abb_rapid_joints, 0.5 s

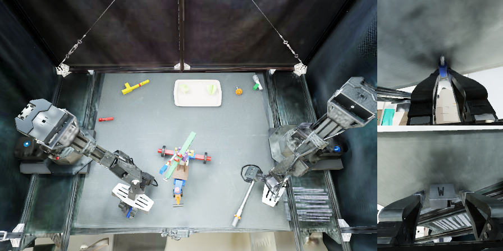R joints 44 -4 57 21 41 60, -183 -364 13, -12 -22 -97, 86 -51 1, 55. L joints -25 19 30 -40 49 -60, -252 206 13, -44 23 -87, -46 -89 0, 12. Camera -319 -5 974, 41 -2 -91, -2 -100 2
T_ROB_R: MoveAbsJ [44.0,-4.0,57.2,20.6,41.5,59.9], vmax, fine, tool0;
T_ROB_R: g_MoveTo 54.5;
T_ROB_L: MoveAbsJ [-25.2,19.4,29.7,-40.1,49.4,-60.1], vmax, fine, tool0;
T_ROB_L: g_MoveTo 11.6;

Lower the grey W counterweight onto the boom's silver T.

T_ROB_R: MoveAbsJ [44.2,-3.9,57.2,21.2,41.1,59.3], vmax, fine, tool0;
T_ROB_R: g_MoveTo 0.0;
T_ROB_L: g_MoveTo 0.0;
